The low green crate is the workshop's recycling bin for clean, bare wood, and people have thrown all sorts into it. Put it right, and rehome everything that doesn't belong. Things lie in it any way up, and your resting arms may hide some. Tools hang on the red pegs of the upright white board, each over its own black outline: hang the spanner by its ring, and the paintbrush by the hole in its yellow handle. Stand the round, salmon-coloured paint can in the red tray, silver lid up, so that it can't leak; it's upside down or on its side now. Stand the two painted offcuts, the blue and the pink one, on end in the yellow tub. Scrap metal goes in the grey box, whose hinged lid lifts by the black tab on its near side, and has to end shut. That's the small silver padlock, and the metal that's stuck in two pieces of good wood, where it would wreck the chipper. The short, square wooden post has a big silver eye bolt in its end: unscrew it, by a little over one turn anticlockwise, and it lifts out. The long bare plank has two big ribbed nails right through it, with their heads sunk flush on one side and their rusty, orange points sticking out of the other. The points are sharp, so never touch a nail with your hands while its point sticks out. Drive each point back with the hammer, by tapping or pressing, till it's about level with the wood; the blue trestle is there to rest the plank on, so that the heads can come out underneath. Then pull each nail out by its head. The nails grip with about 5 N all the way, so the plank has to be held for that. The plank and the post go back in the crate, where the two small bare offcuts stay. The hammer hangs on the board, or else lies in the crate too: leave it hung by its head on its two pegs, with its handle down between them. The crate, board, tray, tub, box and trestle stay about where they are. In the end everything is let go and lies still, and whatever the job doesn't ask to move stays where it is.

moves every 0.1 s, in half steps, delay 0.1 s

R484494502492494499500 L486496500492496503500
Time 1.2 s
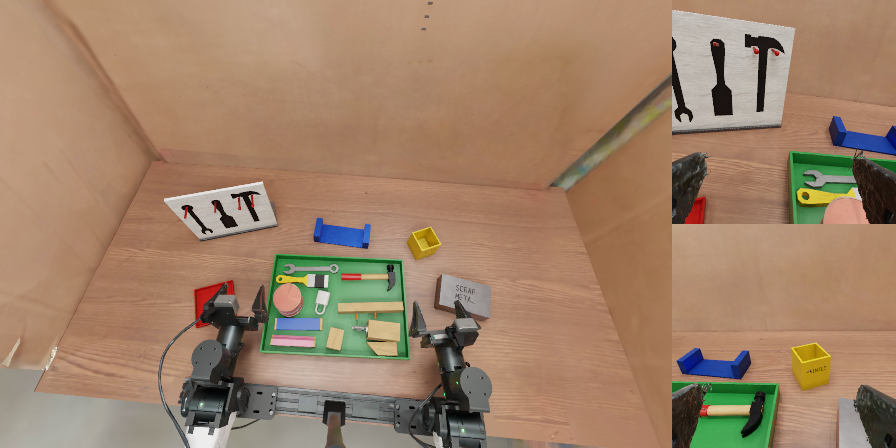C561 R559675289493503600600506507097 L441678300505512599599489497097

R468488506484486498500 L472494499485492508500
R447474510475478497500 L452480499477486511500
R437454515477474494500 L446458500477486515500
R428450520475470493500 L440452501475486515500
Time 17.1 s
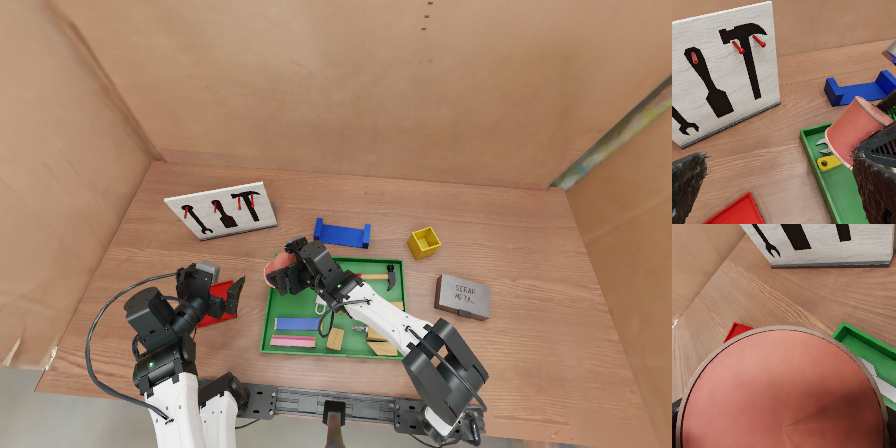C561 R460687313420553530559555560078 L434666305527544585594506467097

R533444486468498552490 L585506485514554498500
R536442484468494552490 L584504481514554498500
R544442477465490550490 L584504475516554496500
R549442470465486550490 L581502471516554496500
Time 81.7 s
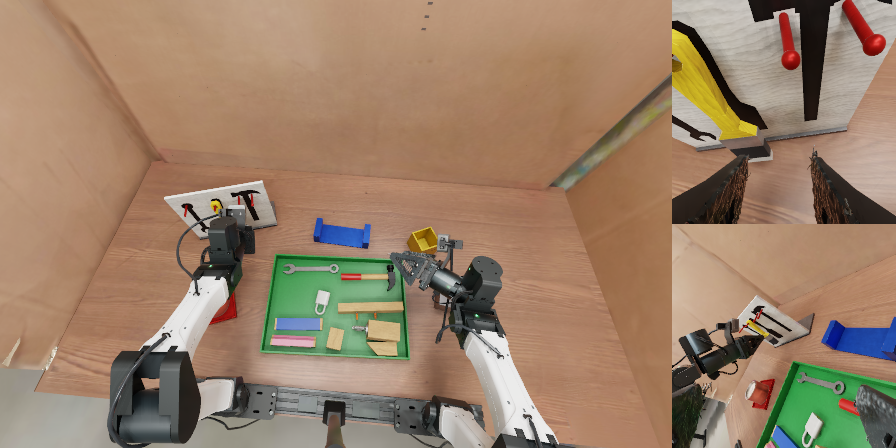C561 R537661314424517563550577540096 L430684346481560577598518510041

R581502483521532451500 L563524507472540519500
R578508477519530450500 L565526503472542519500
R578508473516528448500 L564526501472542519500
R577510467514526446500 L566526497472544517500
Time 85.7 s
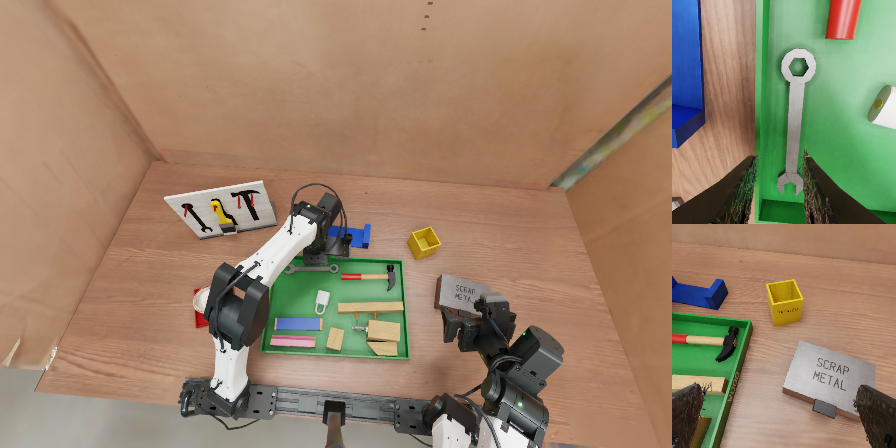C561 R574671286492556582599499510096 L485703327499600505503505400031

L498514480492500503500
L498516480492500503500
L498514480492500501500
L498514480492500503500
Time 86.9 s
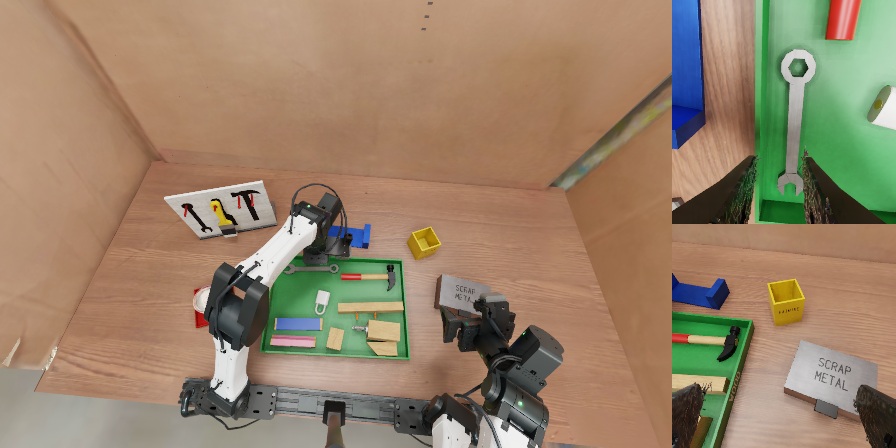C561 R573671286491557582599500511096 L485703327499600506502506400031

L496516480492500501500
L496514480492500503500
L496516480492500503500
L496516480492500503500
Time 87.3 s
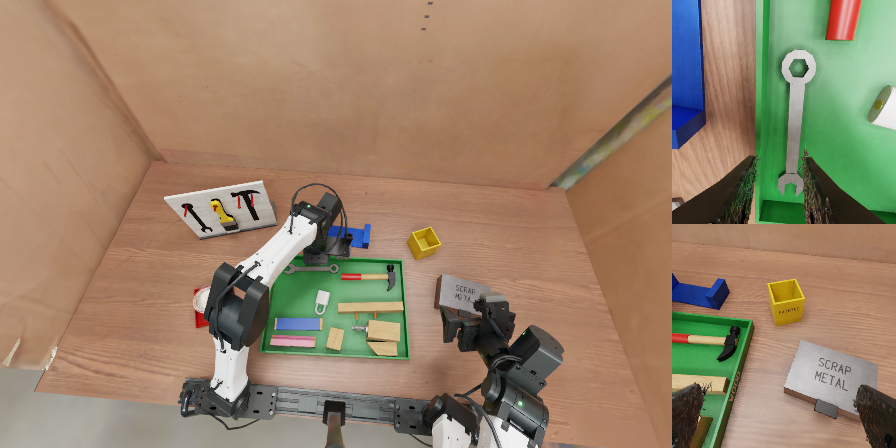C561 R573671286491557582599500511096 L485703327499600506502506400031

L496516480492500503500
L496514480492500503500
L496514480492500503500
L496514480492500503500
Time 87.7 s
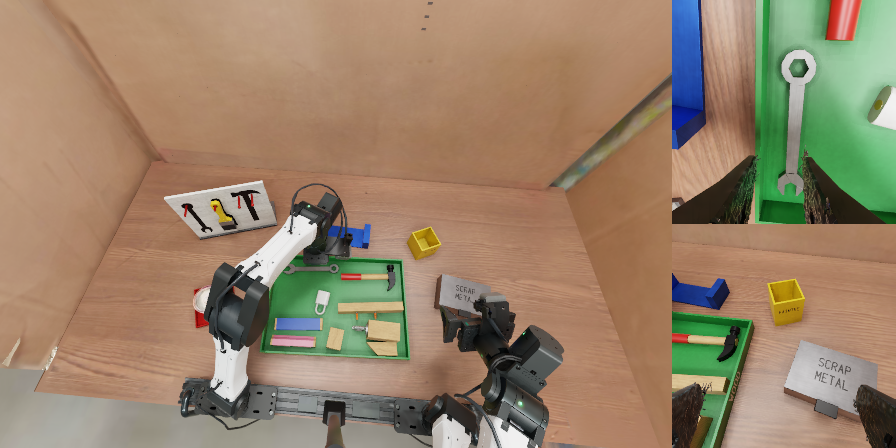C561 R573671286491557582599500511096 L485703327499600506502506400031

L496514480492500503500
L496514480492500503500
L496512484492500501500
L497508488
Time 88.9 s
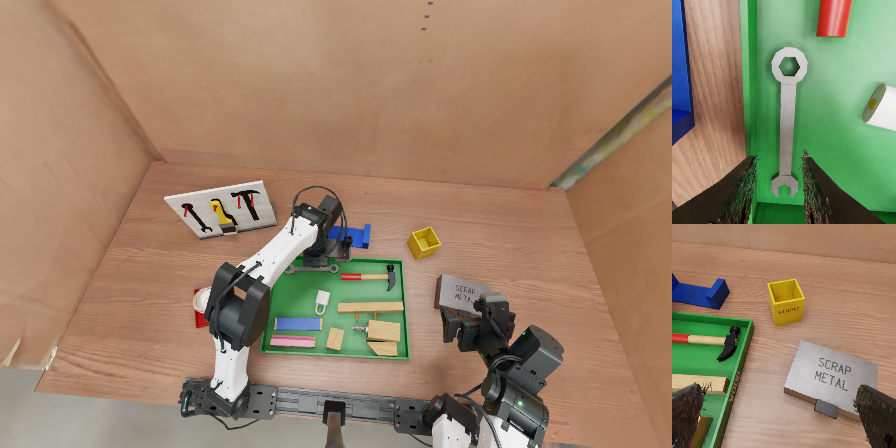C561 R573671286491557582599500511096 L485704326498600503502503400031

hold
hold
hold
hold
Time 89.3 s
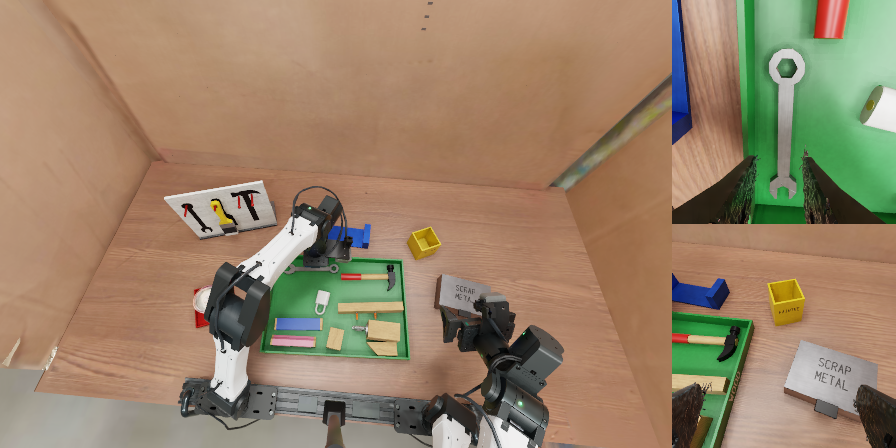C561 R573671286491557582599500511096 L485704325499600503502503400031

hold
L499522494
L501542488496500498500
L501556490
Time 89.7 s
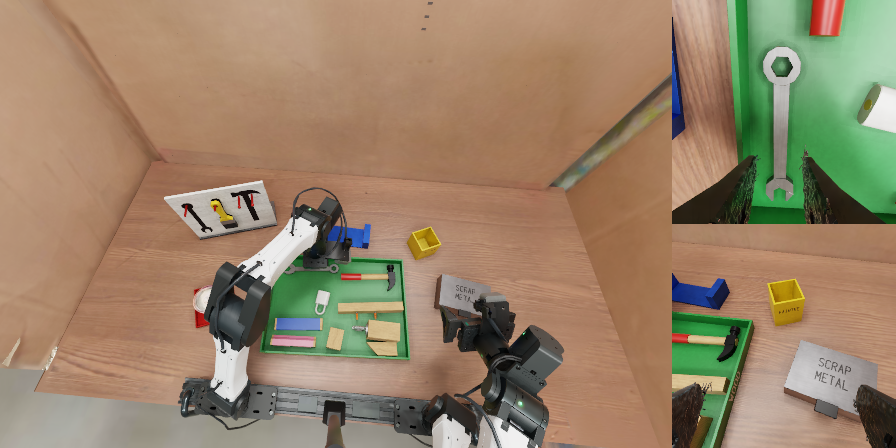C561 R573671286491557582599500511096 L485706324499600501502501400031

L502554496
L502536500
L500530502
L503526506
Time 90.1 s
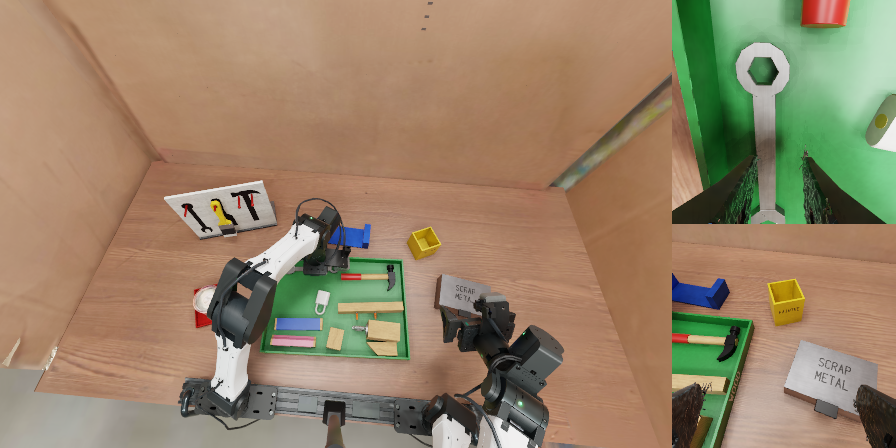C561 R573671286491557582599500511096 L484715322499600499502499400031

L503528506
L500526502500498500500
L498522502
L498524500498498502500
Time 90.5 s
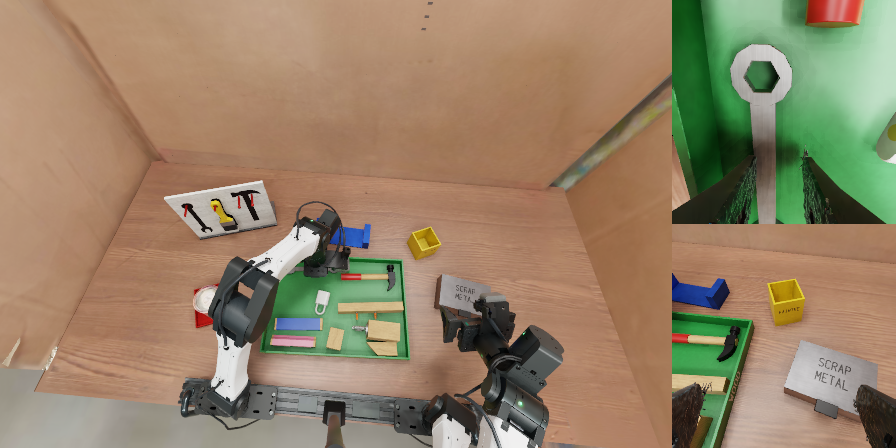C561 R573671286491557582599500511096 L485718322499600499502500400031

L499518506500500502500
L502512514504500502500
L502512514
L502512514
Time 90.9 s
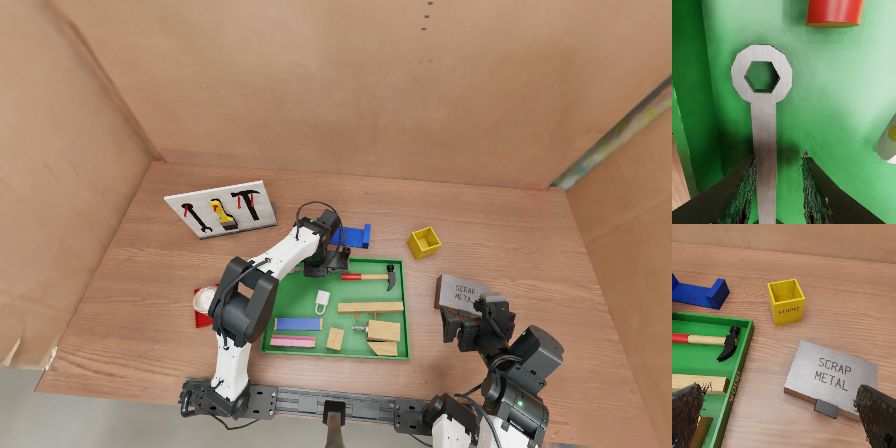C561 R573671286491557582599500511096 L485718322499600500502500400031

L502512514
L502512514
L502512514
L502512514
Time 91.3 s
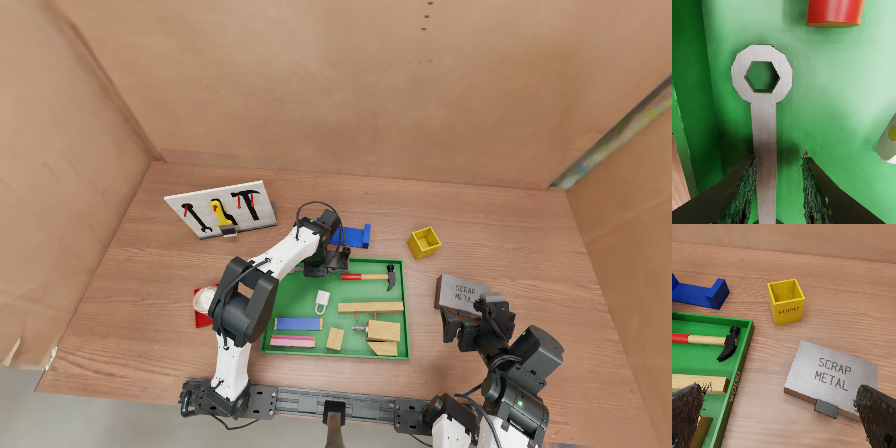C561 R573671286491557582599500511096 L485718322499600500502500400031

L502512514
L502512514
L502512514
L502512514
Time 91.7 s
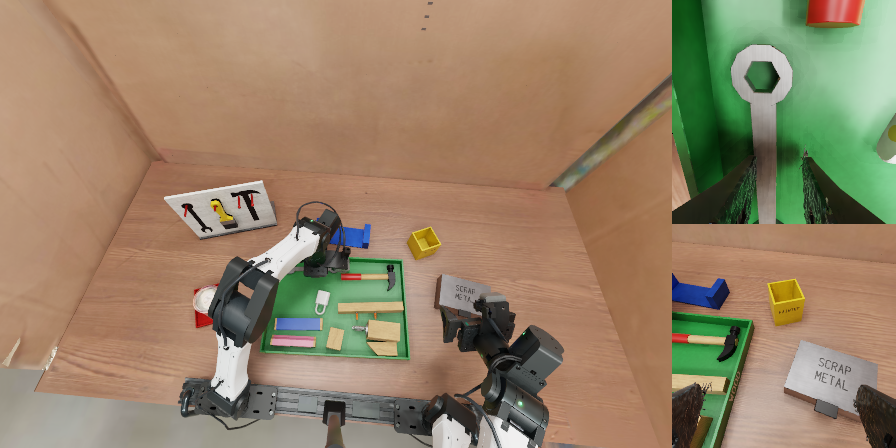C561 R573671286491557582599500511096 L485718322499600500502500400031

L502512514
L502512514
L502512514
L502512514
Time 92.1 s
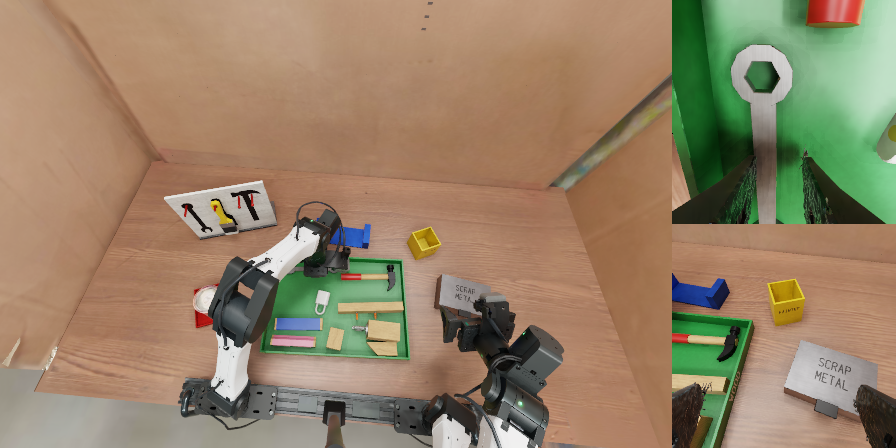C561 R573671286491557582599500511096 L485718322499600500502500400031

L502512514
L502512514
L502512514
L502512514
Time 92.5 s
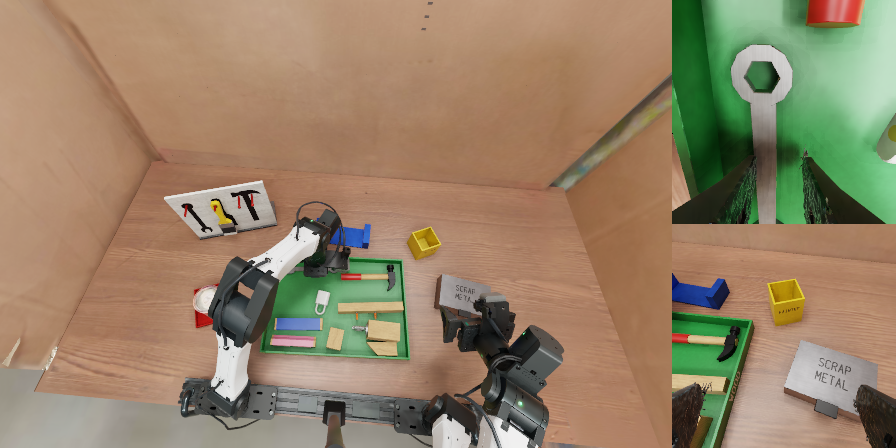C561 R573671286491557582599500511096 L485718322499600500502500400031

L502512514
L502512514
L502512514
L502512514
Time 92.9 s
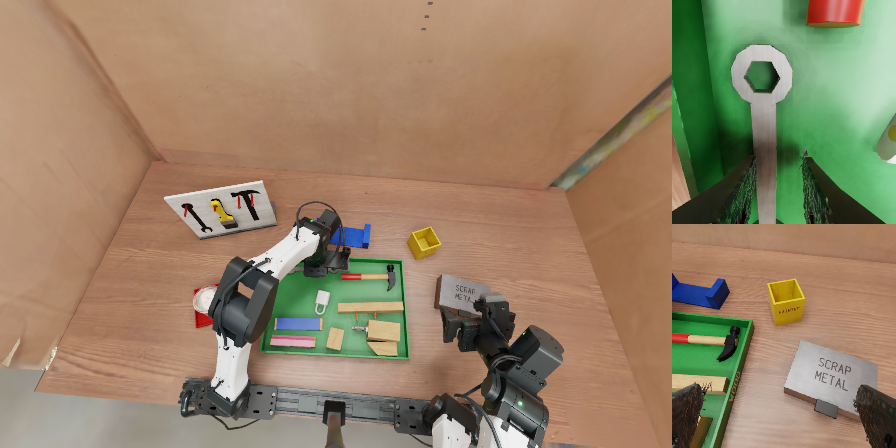C561 R573671286491557582599500511096 L485718322499600500502500400031

L502512514
L502512514
L502512514
L502512514
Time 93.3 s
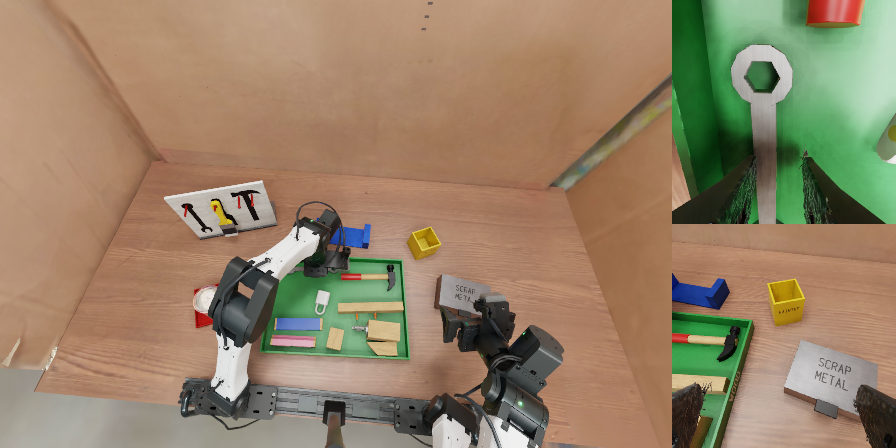C561 R573671286491557582599500511096 L485718322499600500502500400031

L502512514
L502512514
L502504514
L502496514
L502496516504500502469
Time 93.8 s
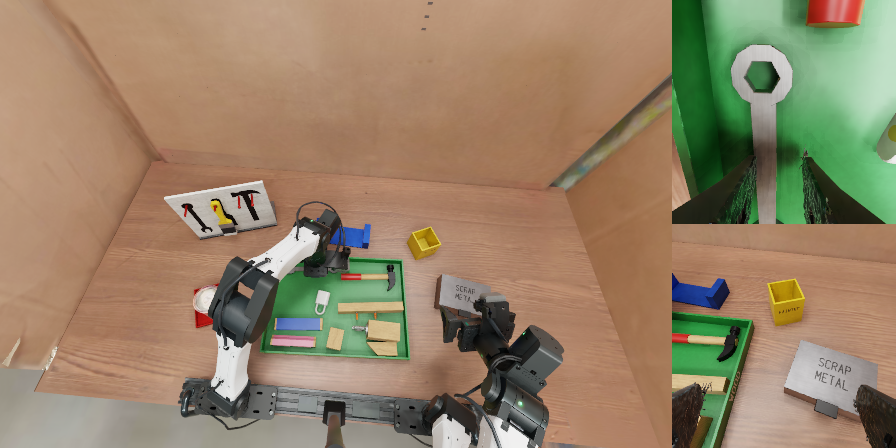C561 R573671286491557582599500511096 L485718322499600500502500400031

L502498516504500502469
L502498516504500500491
L502498516
L504498516
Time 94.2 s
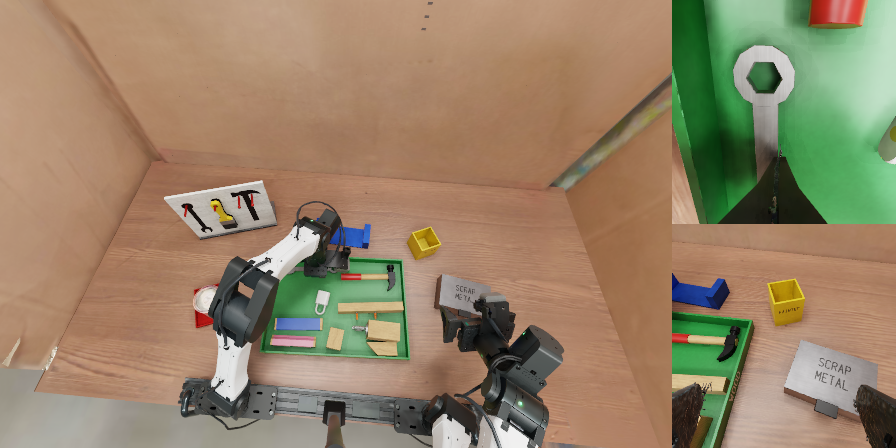C561 R573671286491557582599500511096 L485718322499600500502500400000

L504498514
L504498514
L504498514
L504498514
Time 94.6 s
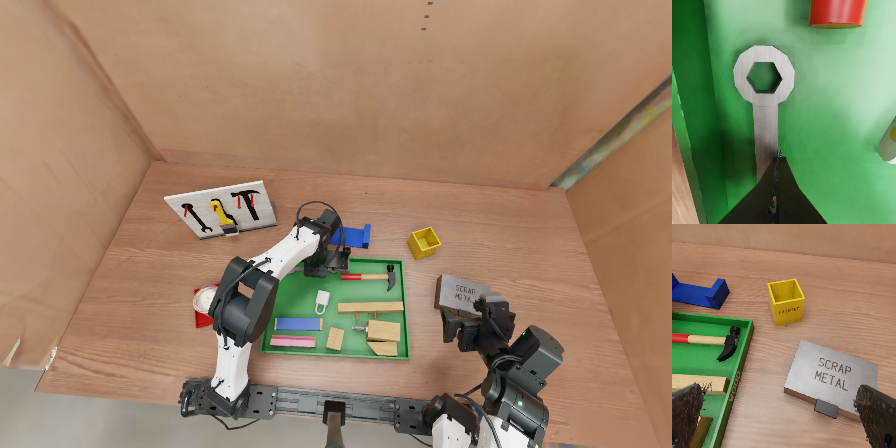C561 R573671286491557582599500511096 L485718322499600500502500400000

L504498514
L504498514
L504498514
L503498512
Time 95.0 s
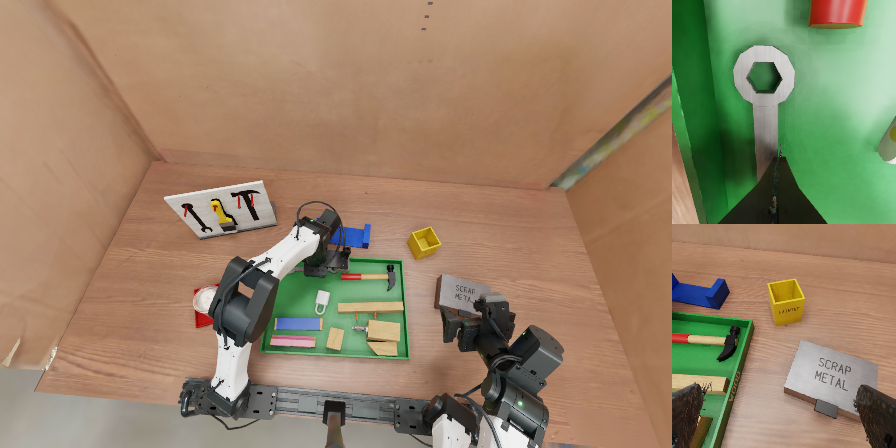C561 R573671286491557582599500511096 L485718322499600500502500400000

L503498510
L501498508
L501498506
L500498504
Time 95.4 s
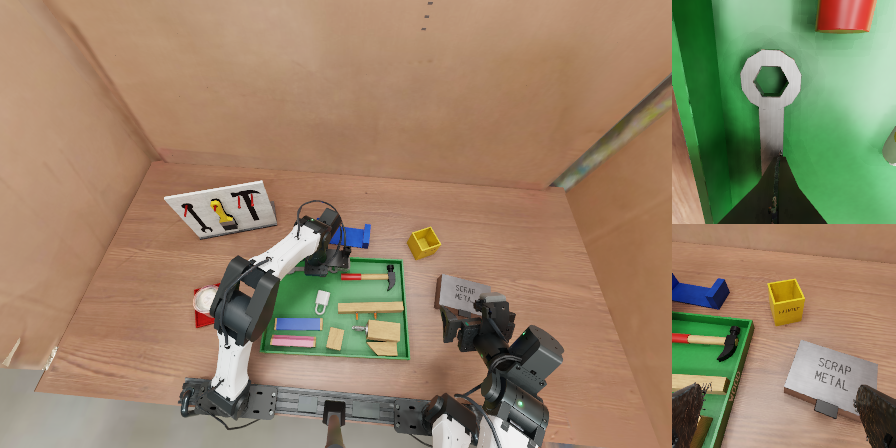C561 R573671286491557582599500511096 L485718323499600500502500400000

L498498504
L498498504
L498498504
L500498504
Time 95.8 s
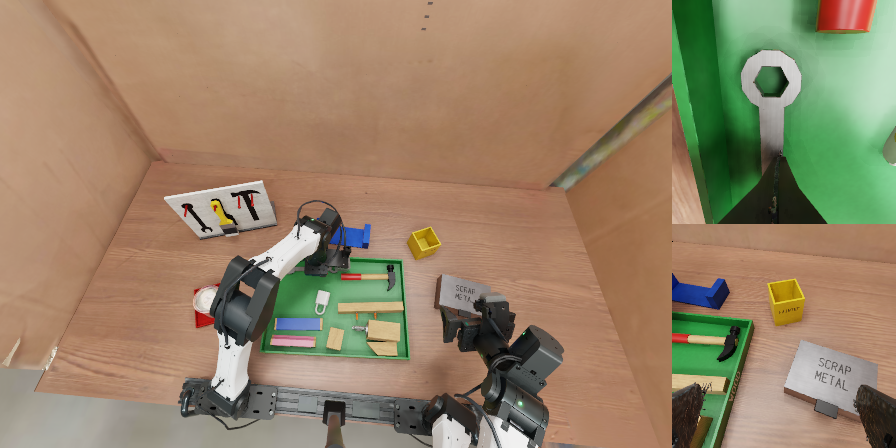C561 R573671286491557582599500511096 L485718323499600500502500400000

L500498504
L500498504
L498498504
L498498504
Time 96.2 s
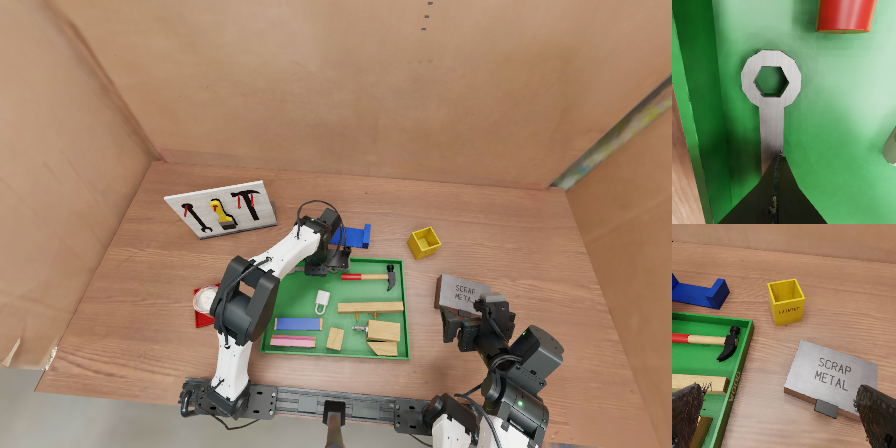C561 R573671286491557582599500511096 L485718323499600500502500400000

L500498504
L500498504
L500498504
L498498504
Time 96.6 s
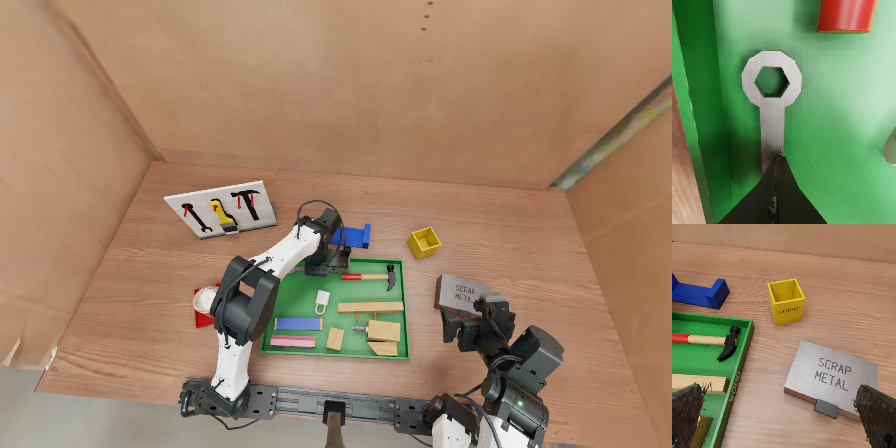C561 R573671286491557582599500511096 L485718323499600500502500400000

L498498504
L498498504
L500498504
L500498502502500502528
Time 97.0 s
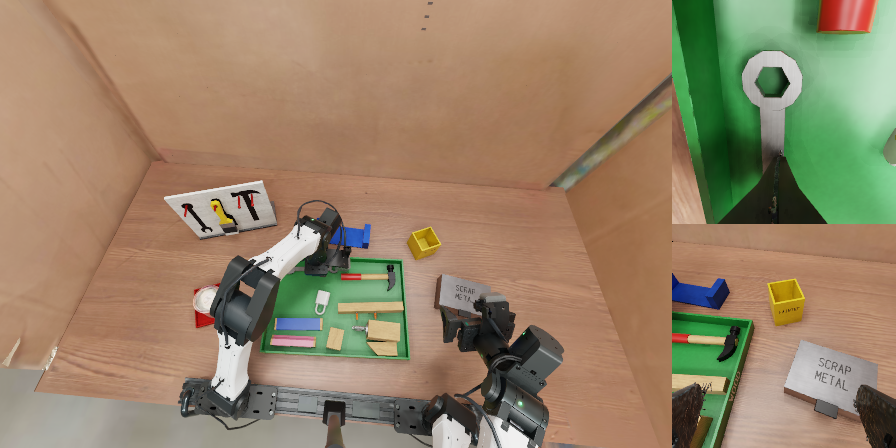C561 R573671286491557582599500511096 L485718323499600500502500400000

L498498502502500502528
L498498502502500502516
L498498502
L498494504
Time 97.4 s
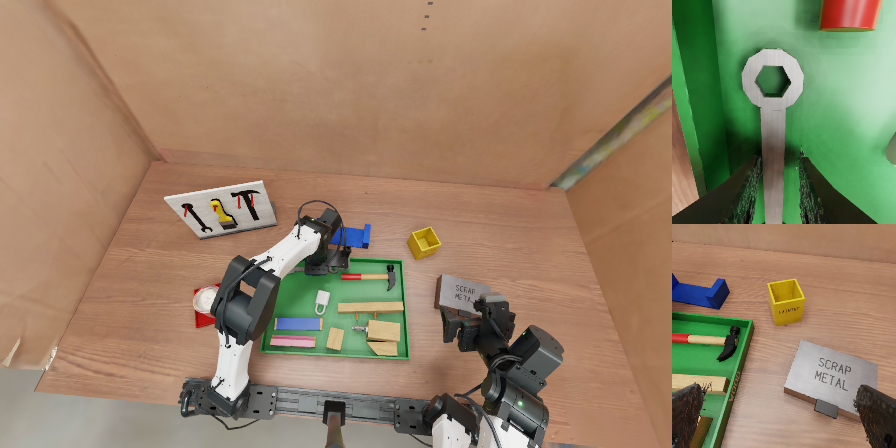C561 R573671286491557582599500511096 L485718323499600500502500400027

L498494504
L499464506506498499500
L499434508508498499500
L499412508508498499500
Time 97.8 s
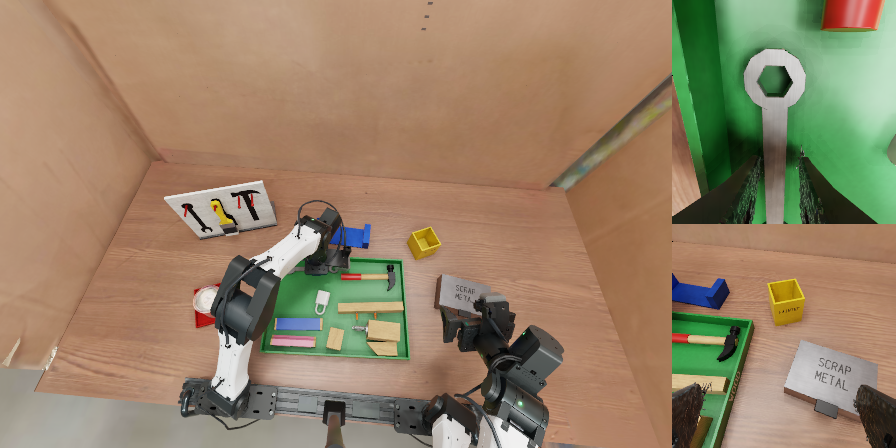C561 R573671286491557582599500511096 L485717324498600500502500400027

L501398508510498497500
L503402512513498494500
L506408515515498492500
L503438510511500495500
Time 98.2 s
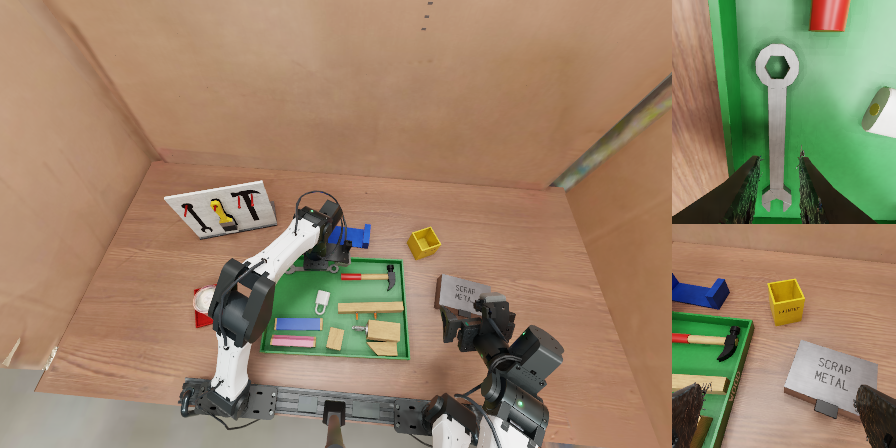C561 R573671286491557582599500511096 L485708324497600500502500400027

L500462502508500495500
L500476496504500498500
L499482494502500498500
L499484494
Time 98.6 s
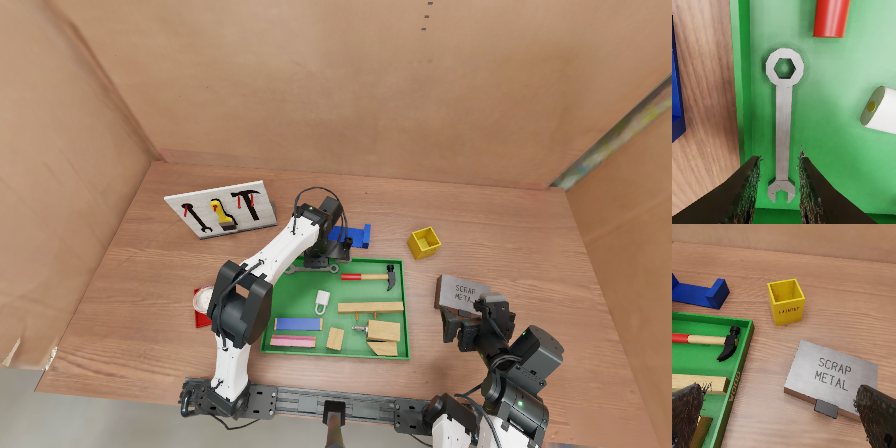C561 R573671286491557582599500511096 L485706325498600501502501400027

L499482494
L497482494
L497482494
L499482494
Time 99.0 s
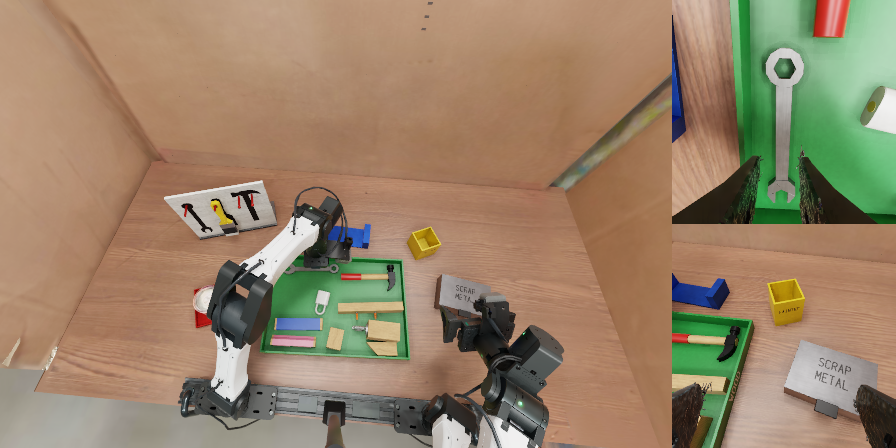C561 R573671286491557582599500511096 L485706325498600501502501400027

L499482494
L499482494
L499482494
L497482494
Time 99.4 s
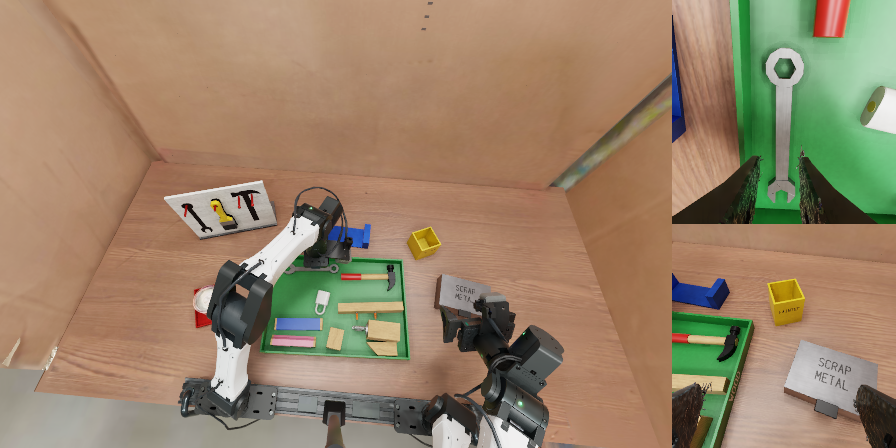C561 R573671286491557582599500511096 L485706325498600501502501400027

L497482494
L499484494
L499484494
L497484494
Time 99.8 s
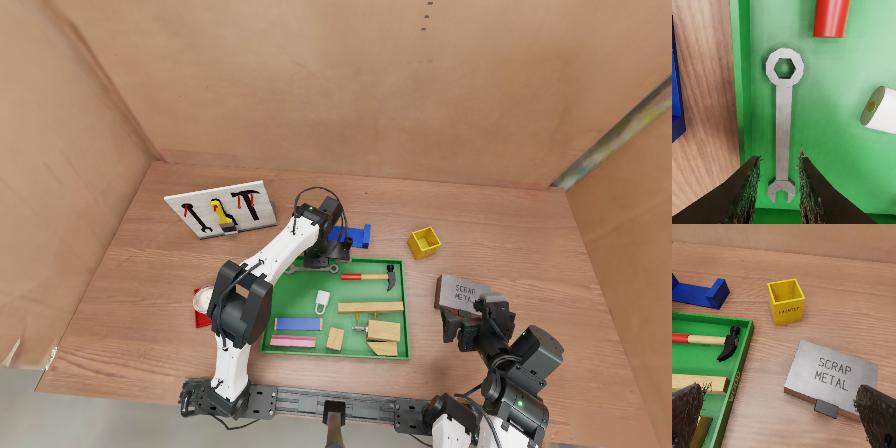C561 R573671286491557582599500511096 L485706325498600501502501400027

L497484494
L497484494
L499484494
L499484494
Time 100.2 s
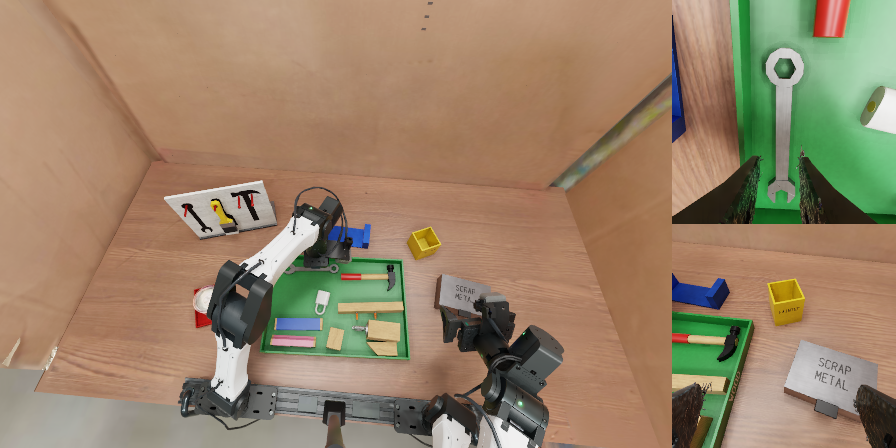C561 R573671286491557582599500511096 L485706325498600501502501400027

L499484494
L499484494
L497484494
L499484494
